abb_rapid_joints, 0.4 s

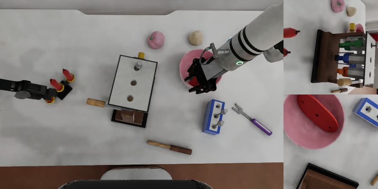R joints 55 75 -121 -75 95 85 113, 337 -148 220, -9 32 -94, -96 -29 -1, 25. L joints -30 -76 109 34 -125 -98 27, 305 226 228, -2 -84 -54, -1 -54 84, 39. Camera 149 3 782, 27 -3 -96, -1 -100 3
T_ROB_R: MoveAbsJ [54.7,74.9,-121.1,-75.4,94.5,84.7,112.8], vmax, fine, tool0;
T_ROB_R: g_MoveTo 25.5;
T_ROB_L: MoveAbsJ [-30.5,-75.7,109.1,34.2,-124.7,-97.7,27.5], vmax, fine, tool0;
T_ROB_L: g_MoveTo 38.6;

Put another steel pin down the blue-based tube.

T_ROB_R: MoveAbsJ [39.3,67.7,-119.7,-76.4,96.6,86.3,86.6], vmax, fine, tool0;
T_ROB_R: g_MoveTo 26.4;
T_ROB_L: g_MoveTo 37.7;
